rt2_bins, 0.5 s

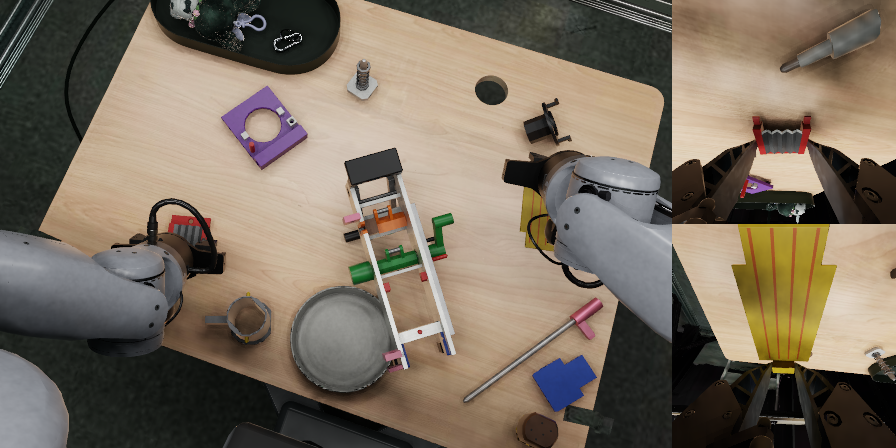R 487 -126 123, 54 11 -83, -18 98 1, 24. L 268 303 18, 49 12 -87, -24 97 0, 55. Camera 93 23 937, 27 9 -96, 33 -95 0

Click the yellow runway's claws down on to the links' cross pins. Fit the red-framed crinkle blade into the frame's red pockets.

0 97 176 142 129 121 157 255 128 128 128 128 128 128 208
